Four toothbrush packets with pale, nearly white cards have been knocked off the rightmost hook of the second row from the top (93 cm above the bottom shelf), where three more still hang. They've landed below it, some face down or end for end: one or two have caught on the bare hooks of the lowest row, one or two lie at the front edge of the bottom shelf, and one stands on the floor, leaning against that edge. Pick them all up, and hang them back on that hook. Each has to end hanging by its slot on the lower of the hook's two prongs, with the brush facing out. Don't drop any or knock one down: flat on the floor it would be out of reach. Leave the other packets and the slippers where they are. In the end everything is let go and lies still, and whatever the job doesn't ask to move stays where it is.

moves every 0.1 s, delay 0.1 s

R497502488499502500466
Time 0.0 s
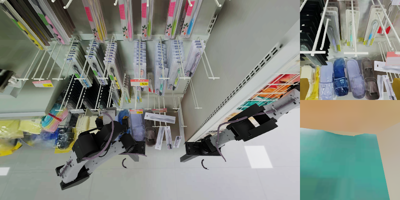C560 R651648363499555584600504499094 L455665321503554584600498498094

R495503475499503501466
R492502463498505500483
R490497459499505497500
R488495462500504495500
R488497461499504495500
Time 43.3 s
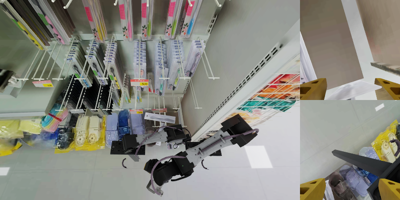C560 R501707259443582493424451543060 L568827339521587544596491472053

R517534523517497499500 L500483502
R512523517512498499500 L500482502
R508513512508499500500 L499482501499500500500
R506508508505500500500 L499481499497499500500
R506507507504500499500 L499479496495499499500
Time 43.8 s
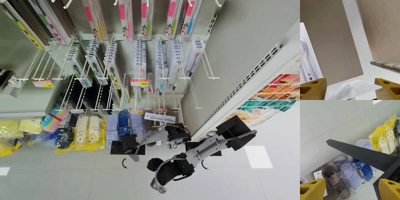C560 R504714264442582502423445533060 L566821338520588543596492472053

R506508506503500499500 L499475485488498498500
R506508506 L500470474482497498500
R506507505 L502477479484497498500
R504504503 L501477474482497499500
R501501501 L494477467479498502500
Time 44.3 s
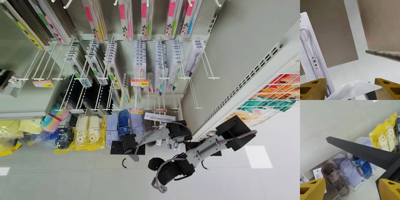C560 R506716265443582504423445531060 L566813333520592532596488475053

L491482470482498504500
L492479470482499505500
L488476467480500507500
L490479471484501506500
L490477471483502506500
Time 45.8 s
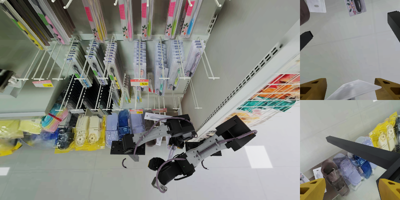C560 R506716265443582505423445531060 L548788308481596479596513474053

L487456478485504506500
L492468483488502503500
L489469484489502503500
L481465484490501504500
L476457483489501506500
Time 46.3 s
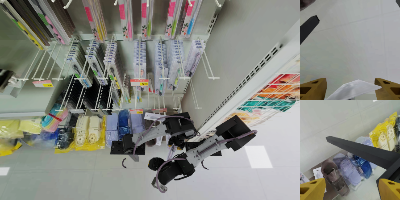C560 R506716265443582505423445531060 L544775303473591469594517469053

L486466487491501503500
L487467489492501502500
L480465488493501503500
L473458487492501505500
L482468490494500503500
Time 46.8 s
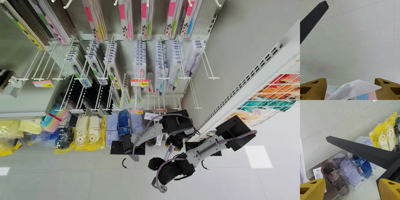C560 R506716265443582505423445531060 L537762300467587464592520465053

L483468492494500502500
L477466492495500504500
L471459491495501506500
L481469494496500503500
L481469494497500503500
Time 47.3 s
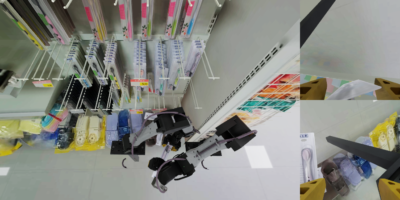C560 R506716265443582505423445531060 L530749298463585462590523463053

L476467493497501504500
L472462492497501506500
L477465493499502504500
L479471494499502503500
L480476493499502504500
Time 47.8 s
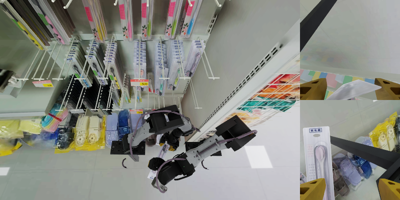C560 R506716265443582505423445531060 L524736296460583461589526462053

L482480494499502504500
L485486495499501504500
L486488495499501503500
L485489494499501504500
L485488494499501504500
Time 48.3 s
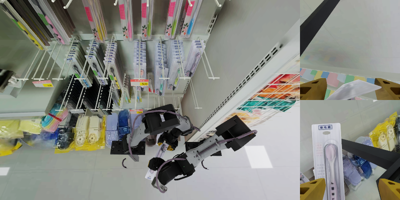C560 R506716265443582505423445531060 L521730296458583462588527461053

L486488494499501504500
L486488494499501504500
L486489494499501503500
L487491495499501503500
L488493496499500503500
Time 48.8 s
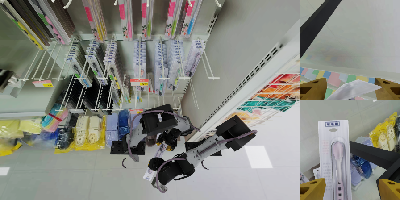C560 R506716265443582505423445531060 L519726295457582463587528460053

L489495496499500504500
L489495496498500504500
L490496496498500504500
L491496496498500503500
L493497496
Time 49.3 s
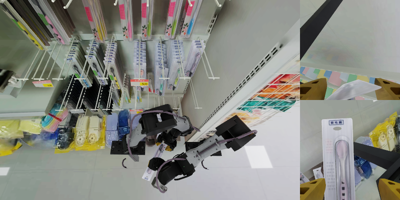C560 R506716265443582505423445531060 L518725295455582463587529460053

L495498497
L498499498
hold
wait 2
R497509500500500500490
R495517500501500500490
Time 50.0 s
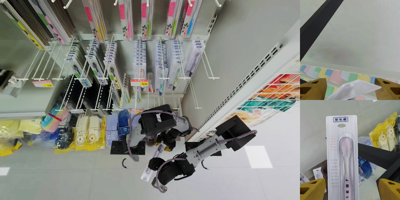C560 R505716265443582504423444532058 L516725294454581463586530460053

R495525502503500497485
R497527505504499496489
R496520506503500497495
R496515506502500498500
R496513506
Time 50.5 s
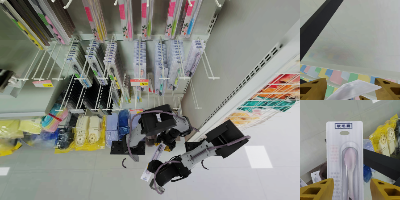C560 R503723264442582504423444529041 L516725294454581463586530459053

R495512506
R496512507
R496509506
R496509506
R495509505
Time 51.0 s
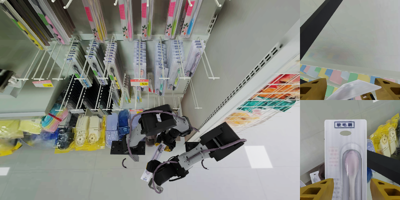C560 R501726264443582505422444529041 L516725294454581463586530459053

R496508505
R497505505
R497502505
R497502504
R497502504
R497502504
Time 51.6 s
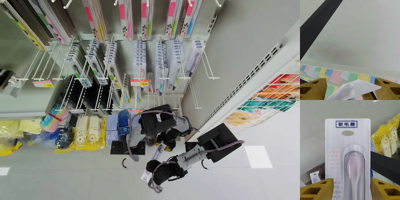C560 R501728265443582505422444528041 L516725294454581463586530459053

R497501503
R497500501500500500490
R497499500500500500490
R497498499500500500481
R497498499500500501481
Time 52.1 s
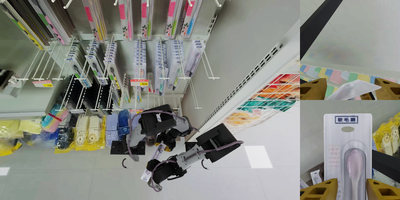C560 R501729266444583506422445529028 L516725294454581463586530459053

R498498499500500501484
R500500499500500500487
R500500499500500500492
R500500499500500500492
R500500499500500500492
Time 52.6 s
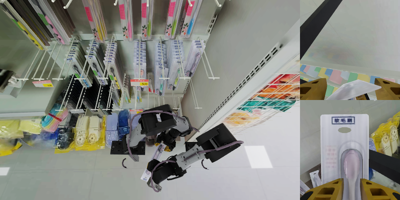C560 R500729266444582506422445529018 L516725294454581462586530460053

hold
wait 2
L500500501501500500524
L500500501501500500524
L500500501501500500514
hold
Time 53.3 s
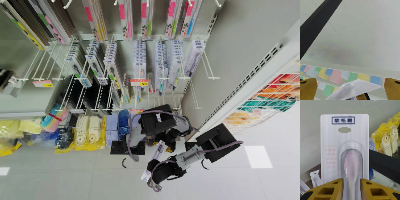C560 R500729266444583506422445529018 L516725294454581462586530459076

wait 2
L506490505
L511480509
L521470512501500495500
L529466515503500489500
L526461512504498483494
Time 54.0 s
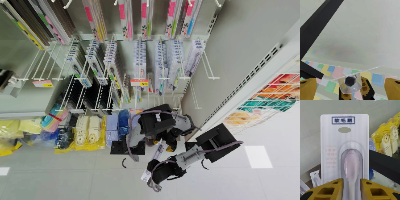C560 R500729266444583506422445529018 L517718294452579462585532459076

L522460509505497478494
L519458505505497476488
L516458503504496476490
R500493505500503504490 L514460501503495477494
R501487509500505507490 L514461500503494476500
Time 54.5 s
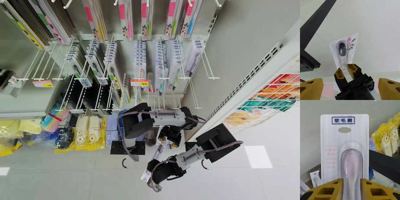C560 R500729266444583506422445529018 L524699296481593469592505461061

R502478517501510513490 L513462500502493476500
R506472524502514517490 L512462500502493477500
R509471530503517519490 L511463500501493478500
R510470531503517520490 L511464501501493478500
R511469533503518520490 L511462502501493477500
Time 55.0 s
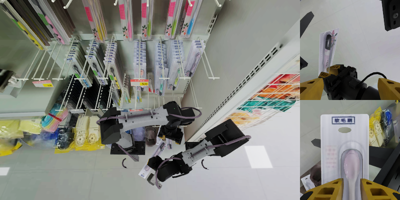C560 R499719271430571512438432539018 L527684296512596474591479464060

R512469534503518520490 L510461502501494477500
R513469534502518521490 L510461502500494478500
R514469534502519520490 L510460502500494478500
R515470535502519519490 L510459503500495477500
R515468535502519520490 L510456503501495476500
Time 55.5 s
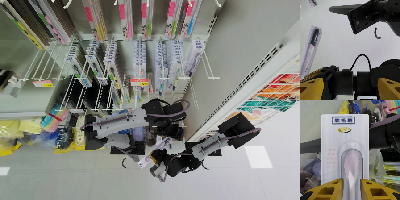C560 R501704282416547529472418550018 L529667296546587481580450468060

R517468535502519520490 L509455503501495476500
R519469536502519519490 L508455503500495476500
R521469537501520519490 L507454504500495476500
R522469538501520518490 L506455503500496477500
R523469538501520517490 L506456503500497478500
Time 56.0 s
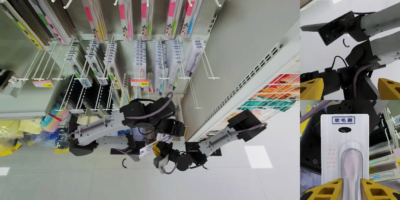C560 R504689290413524544505417555018 L531651297572568488562428469060

R525470538501520516490 L505457504500497478500
R527470538500520515490 L504457504501497478500
R528471538500520515490 L503458503501497478500
R530471537499519515490 L502461503500497479500
R531474535499519513490 L502464505500497480500
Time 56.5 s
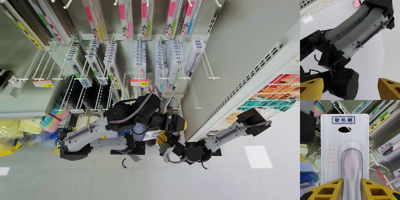C560 R510671302421502561542428556018 L531631298592539494535413466060

R533475534499518512490 L501464505500498480500
R534475533498518512490 L501466505500498481500
R537477533498517511490 L499466504500499481500
R538477532498516512490 L497465504500499480500
R539477530498515513490 L496465504500499480500
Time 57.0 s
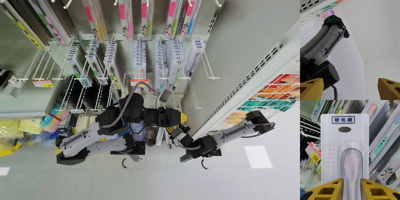C560 R523655315438487578572450549018 L530614300600506499506407463060

R539478528498514512490 L496466504500500480500
R540478526499514512490 L495466504500500480500
R541475525498514515490 L494467505500500480500
R540474522499514515490 L493469505500500481500
R541471521499513516490 L492470506500500482500
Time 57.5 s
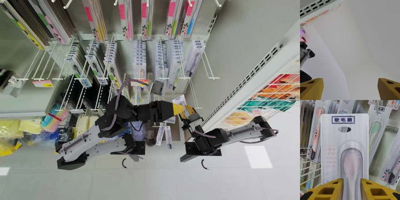C560 R539643327459478589590474535018 L526596301596472501475413458060

R539472519499513515490 L493474506500501484500
R538474516499512516490 L494477506500501486500
R531478512499509514490 L497483505499502489500
R528481510500508514490 L500487505499502492500
R524485507500505512490 L505495506498502497500
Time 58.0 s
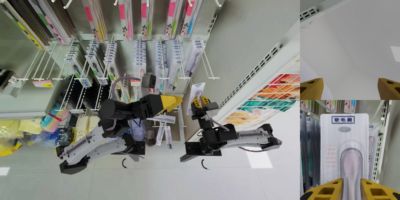C560 R556632334483474595599495516018 L519583301584446500452425455060

R519489505501503509490 L508501507
R513492502502500507490 L509504506
R510492501502499507490 L509503505
R508493501502498506490 L508503505
R509493502502498505490 L508502505
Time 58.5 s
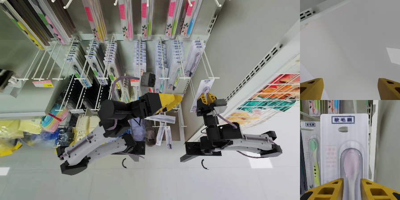C560 R561631336489475596599498511018 L519583302584446500451425456060

R510492502503498507490 L507503504
R508491500503497509490 L504502502
R505492500503496508490
R503494501502496505490
R503493502502497505490
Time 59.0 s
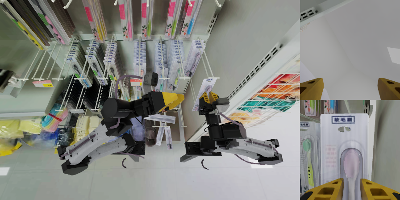C560 R564630338490475596599498510018 L521583303585447500452424457060

R501491501503496507490
R499493500503496506490
R498495499502496505490
R499496499502497503490
R500496499501498502490
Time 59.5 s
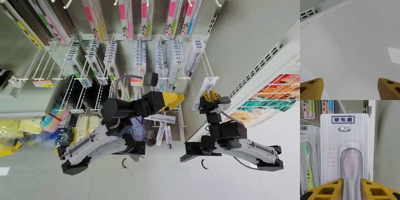C560 R564629338489473596599502511018 L521583303585447500452424457060

R500497499
R501497499
hold
hold
hold
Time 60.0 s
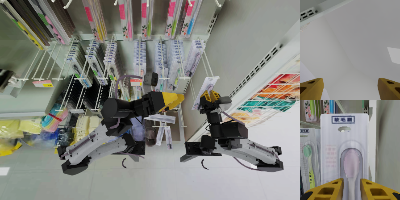C560 R564628338488472595599503513018 L521583303585447500452424457060

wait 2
R499503501500501498490
R497505502499501497490
R497506504499503496490
R496506506498504495490
R496505508498506494490
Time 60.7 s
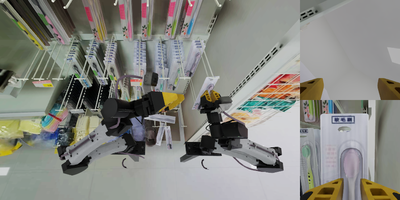C560 R565628338489472595599503512018 L521583303585447500452424457060

R495505509497506493490
R496503509498506494490
R498500509498506495490
R497500508498505495490
R496500507498504495490
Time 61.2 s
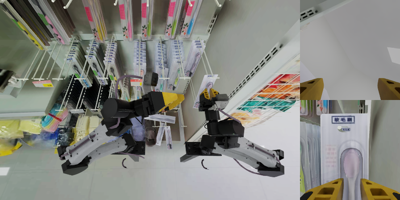C560 R565629341496475597600497504018 L521583303585447500452424457060

R496501505498503496490
R496502504499502497490
R496503503499501497490
R497503502
R497502502
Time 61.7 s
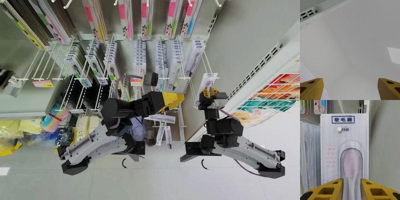C560 R565629342498476597600496501018 L521583303585447500452424457060

R496502502
R497502502
R498502501
hold
hold
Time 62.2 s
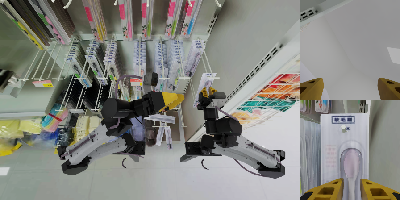C560 R564629343497476597600494501018 L521583303585447500452424457060

R499500502501499501490
R499500504502497503490
R497501506503494505490
R494502506504490507490
R492501505504488509490
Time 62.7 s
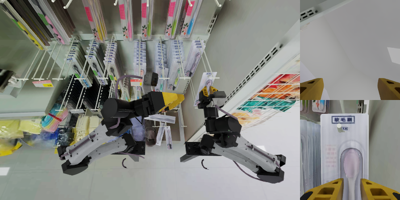C560 R565629345498475597600494500018 L521583303585447500452424457060

R491501503504487509490
R491503505504489507490
R492504507504491505490
R491506511505493503490
R491506514505495503490
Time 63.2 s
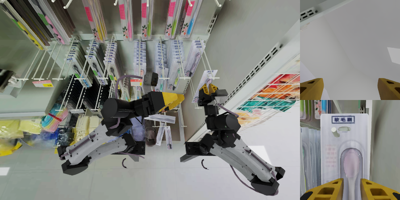C560 R565628348494469595600500506018 L521583303585447500452424457060

R491506514505495502490
R492506513504496501490
R493506512504496501490
R493506512504497501490
R494506511503497501490
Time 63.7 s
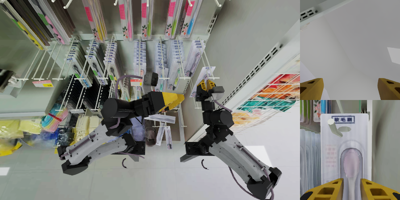C560 R564628354494462592600500506018 L521583303585447500452424457060

R495506511503497501490
R497506510503498501490
R497506509503498501490
R497506505
R498505505
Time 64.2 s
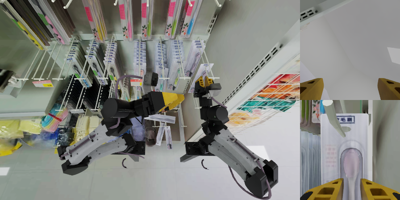C560 R563629359494458591600500506018 L521583303585447500452424457060

R499505505
R499505506500499501490
R499505507
R499505507
R500503504500500502533
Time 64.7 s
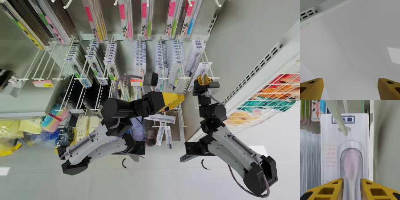C560 R562629362494457590600499506018 L521583303585447500452424457060

R500501501501499502533
R501500499500500502521
hold
R501501499
R502501499
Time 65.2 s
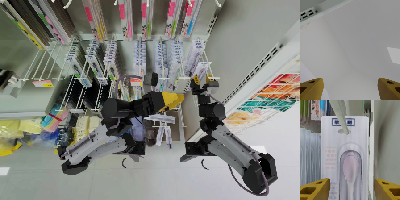C560 R562629363494457590600499506049 L521583303585447500452424457060

R502501499
R502501499
R502501499
hold
hold
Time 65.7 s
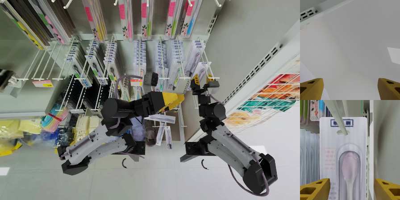C560 R562629362494457590600500506049 L521583303585447500452424457060

hold
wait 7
R498503490502498500500
R497503479504496500500
R494506467506494500500
R492506461508493499500
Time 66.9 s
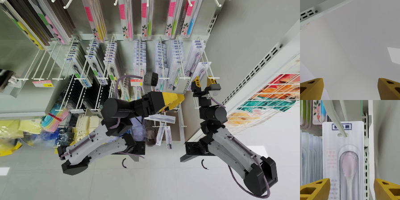C560 R562629358493454588600502509049 L521583303585447500452424457060

R494508473505496498500
R488512477502495494500
R480517477500492492500
R481516480500493492500
R478520486497494490496
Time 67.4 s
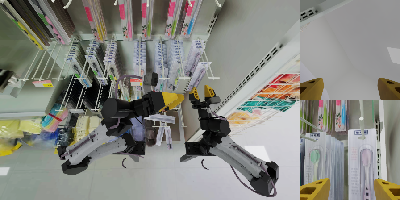C560 R557632345481449584597500523049 L521583303585447500452424457060

R473525488494493487500
R475525490493494487500
R477524489494494488500
R476525487493493488500
R479523489494493489500
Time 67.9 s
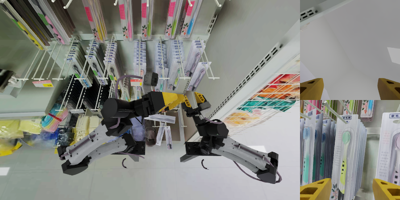C560 R544642339460462584592488538046 L521583303585447500452424457060

R479524488494493489500
R478526486493492489500
R479523486494493490500
R481524486494493490500
R479528486492493489500
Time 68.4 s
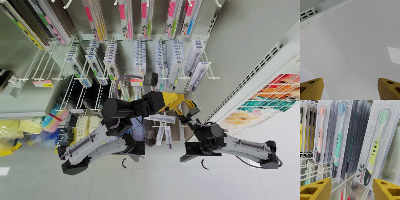C560 R535650334446476580584480550046 L521583303585447500452424457060

R480526487493493489500
R480527487492493490500
R479528486491493490500
R481524486491493492500
R482525488490494492500
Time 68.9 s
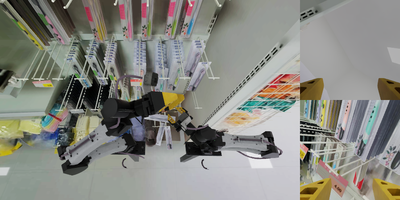C560 R527664327434496575572470562046 L521583303585447500452424457060

R482525489490495493500
R483521490490496494500
R483523492489496493500
R483524493488497493500
R483520494489496495500
